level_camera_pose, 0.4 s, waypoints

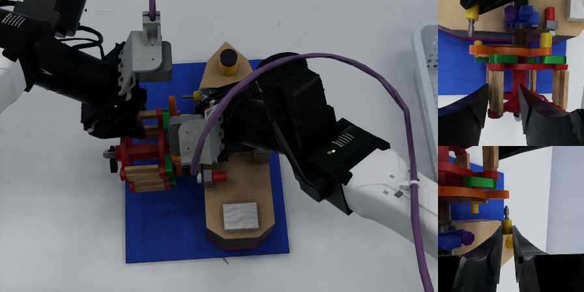R -14 698 348, -79 45 41, -7 -74 67, 12. L -101 701 319, 72 69 -2, 8 -12 -99, 35. Camera 860, 1 93 37, 100 -1 0
R496675337421545541493426567012 L475675330572569498508488401035

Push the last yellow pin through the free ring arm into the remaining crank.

R497675337421546541493427568000 L477671335576565504506499400035
